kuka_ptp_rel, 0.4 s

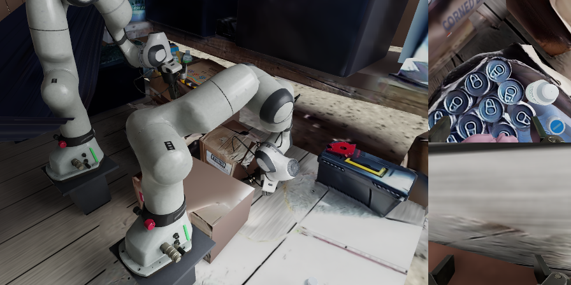R joints -18 66 14 -101 75 143 11, 576 -180 27, 20 71 -67, -98 13 -15, 88. L joints -27 6 26 -143 -21 157 62, 521 272 325, 18 -10 -98, -71 -70 -6, 88. Camera -296 -744 921, 61 56 -56, 68 -74 0

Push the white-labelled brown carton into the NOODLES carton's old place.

R: PTP_REL {A1 -0.07, A2 0.81, A3 -0.05, A4 0.81, A5 -0.19, A6 -0.28, A7 0.06}
L: GRIP(87.6)
